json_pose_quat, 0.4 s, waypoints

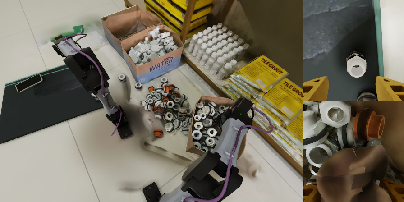R 462 -74 105, 36 -1 -93, 6 -100 3, 55. L -65 562 137, 5 20 -98, 97 -26 0, 47. Camera 33 -87 784, 22 41 -89, 89 -46 1
{"right": {"position": [0.462, -0.074, 0.105], "rotation": [0.011, 0.982, 0.035, 0.184], "gripper": 0.055}, "left": {"position": [-0.065, 0.562, 0.137], "rotation": [0.064, -0.789, -0.606, -0.079], "gripper": 0.047}}

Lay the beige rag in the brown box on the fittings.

{"right": {"position": [0.467, -0.070, 0.110], "rotation": [-0.003, 0.979, 0.035, 0.198], "gripper": 0.054}}
